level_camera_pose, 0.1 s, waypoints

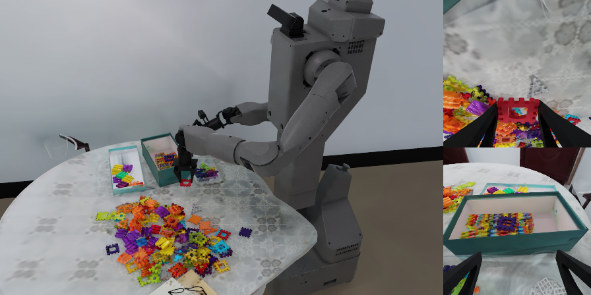R -140 1168 1801, -88 37 -31, -33 0 94, 89. L -154 1202 1504, 1 99 -17, 100 -2 -8, 47. Camera 1309, 0 56 83, 100 0 0
R465792700412537469467500594089 L461800626501599483600498492047

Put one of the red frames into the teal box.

L458797633501599486600498494037
